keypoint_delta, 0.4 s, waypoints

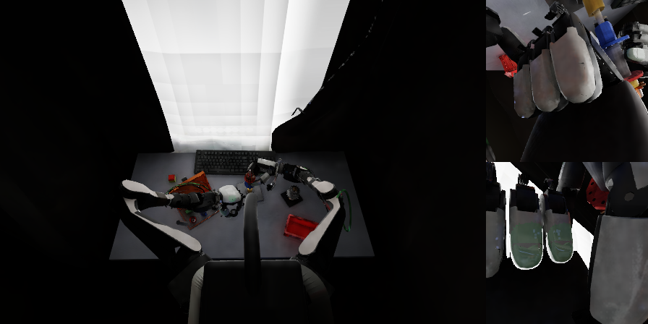R 35 1044 584, -74 -19 -65, 66 1 -75, 21, tips 38 93 75, 40 49 82, 18 74 8, 34 71 -5, 48 69 -18. L -42 1112 451, 41 75 -51, 78 1 63, 28, tips 30 -95 89, 32 -45 95, 16 -73 20, 28 -76 2, 48 -71 -4. Camera 1170, 0 83 55, 100 0 0

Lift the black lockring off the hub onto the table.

R500500500509500489491500511t500500500i500500500 L500524494490500491512501510t500500500i500500500
